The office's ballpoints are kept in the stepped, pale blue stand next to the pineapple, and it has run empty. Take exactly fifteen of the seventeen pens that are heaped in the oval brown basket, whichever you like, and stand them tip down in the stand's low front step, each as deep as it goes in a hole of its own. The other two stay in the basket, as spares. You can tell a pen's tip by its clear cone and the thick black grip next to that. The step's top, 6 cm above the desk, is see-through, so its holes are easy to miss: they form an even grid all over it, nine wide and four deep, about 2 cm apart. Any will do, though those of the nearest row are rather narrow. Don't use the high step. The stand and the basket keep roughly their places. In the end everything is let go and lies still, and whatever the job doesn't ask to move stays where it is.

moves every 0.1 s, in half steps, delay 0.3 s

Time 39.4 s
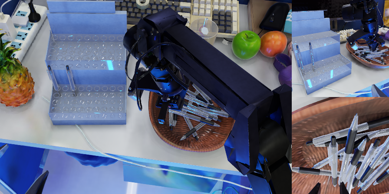C556 R529660352533594502530487595021 L456630305551502586586500449088

R506520508
R506510508
R504506506
R502502504
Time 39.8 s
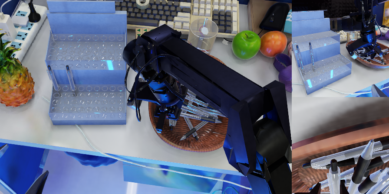C556 R530668352533594502530487595021 L456630305551502586586500449088

R502498504
R500494504
R500492504
R500492502502502502480
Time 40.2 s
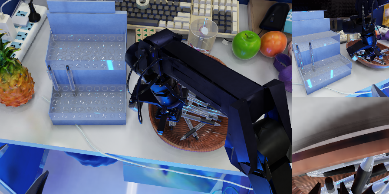C556 R530670352533594503530487594021 L456630305551502586586500449088

R500492502502502502480
R500494502502502502492
R500496500500500500492
R498498500500500500492
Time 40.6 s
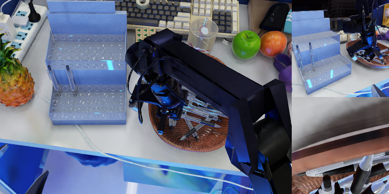C556 R530670353532595503530487594009 L456630305551502586586500449088

R500492500
R500484500
R500474500
R500466498
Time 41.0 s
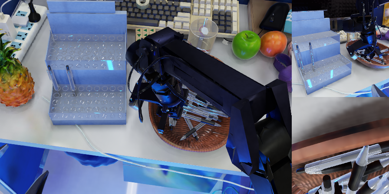C556 R530669353532595503530486594009 L456630305551502586586500449088

R500454496502502502492
R500442496506502504492
R498434500515506511492
R498434500523510515492
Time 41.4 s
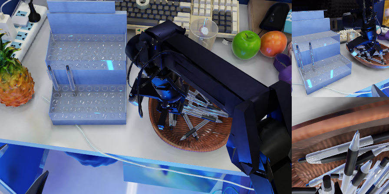C556 R530663353532595504530486594009 L456630305551502586586500449088

R496436502527512519492
R494440506529512521492
R492466506519508513492
R492490504508504506492
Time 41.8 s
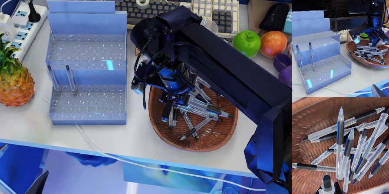C556 R531649353525596515536477590009 L456630305551502586586500449088

R494506502
R496506500
R496504500
R496504502
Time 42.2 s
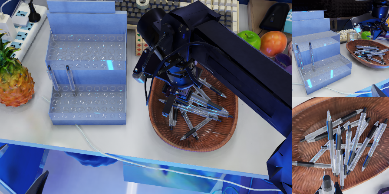C556 R530644353520596522541472587009 L456630305551502586586500449088

R496504502
R498504502
hold
hold
hold
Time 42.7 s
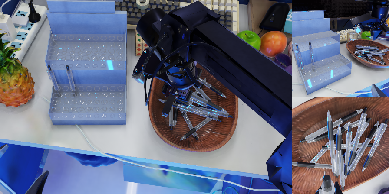C556 R530645353519596522541472587009 L456630305551502586586500449088

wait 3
R486496503514510505492
R474492507526518509492
R455480510535524512492
R449470515537526514492
R441470517535526516492
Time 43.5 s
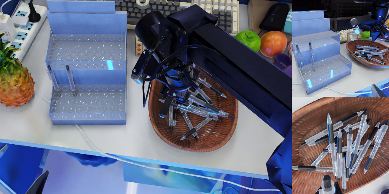C556 R528646353518595526546468583009 L456630305551502586586500449088

R435468517535526516492
R453474514525518511492
R451478512523518511492
R443472515527520513492
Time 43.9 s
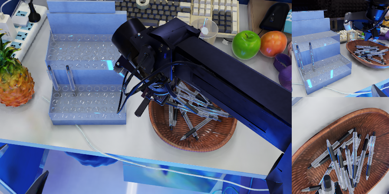C556 R516641355515589543560457567009 L456630305551502586586500449088

R451474512525516513492
R449474511525516515492
R443470517531522520492
R459478512523516513492
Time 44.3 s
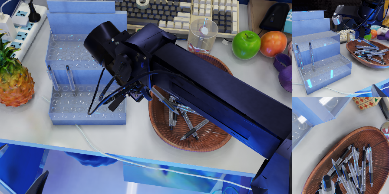C556 R505638355512583554569454556009 L456630305551502586586500449088

R461478510523514515492
R457474516529518519492
R449472519537520526492
R447472515537520528492
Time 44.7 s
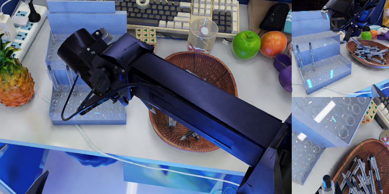C556 R496636357510577563578455544009 L456630305551502586586500449088

R457474518535520530492
R463476518534518532492
R467478518534516532492
R467474516534516534492
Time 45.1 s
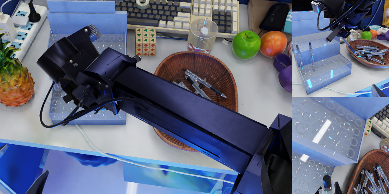C556 R486633359505564576588461526009 L456630305551502586586500449088

R473468517536516536492
R477470517536514538492
R479470517534512538492
R481466517532510538492
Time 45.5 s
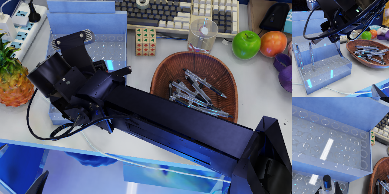C556 R480633361501550587596475513009 L456630305551502586586500449088

R489468511525508527492
R493474512517506521492
R493480512515506517492
R493486512513504513492
